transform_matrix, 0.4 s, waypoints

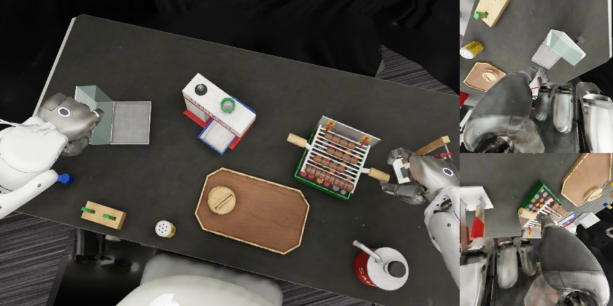R 539 -254 138, 4 34 -94, -99 11 0, 42, tips -45 -76 201, -41 -125 201, -17 -80 100, 3 -81 93, 21 -87 83. L 399 400 202, 8 17 -98, 99 7 9, 0, tips -27 99 189, -28 104 190, -12 80 100, 7 81 93, 26 87 83. Camera 251 30 972, 25 9 -96, 33 -95 0
right matrix: -0.102 -0.994 0.039 0.539 -0.935 0.109 0.339 -0.254 -0.341 -0.002 -0.940 0.138; gripper: 0.042; thumb: -0.045 -0.076 0.201; index: -0.041 -0.125 0.201; middle: -0.017 -0.080 0.100; ring: 0.003 -0.081 0.093; little: 0.021 -0.087 0.083
left matrix: -0.080 0.994 0.080 0.399 0.984 0.065 0.168 0.400 0.162 0.092 -0.983 0.202; gripper: 0.000; thumb: -0.027 0.099 0.189; index: -0.028 0.104 0.190; middle: -0.012 0.080 0.100; ring: 0.007 0.081 0.093; little: 0.026 0.087 0.083

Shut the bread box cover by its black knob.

right matrix: -0.101 -0.994 0.038 0.539 -0.934 0.108 0.339 -0.254 -0.341 -0.001 -0.940 0.138; gripper: 0.044; thumb: -0.044 -0.076 0.201
left matrix: -0.098 0.988 0.123 0.467 0.985 0.079 0.151 0.449 0.139 0.136 -0.981 0.197; ring: 0.008 0.081 0.094
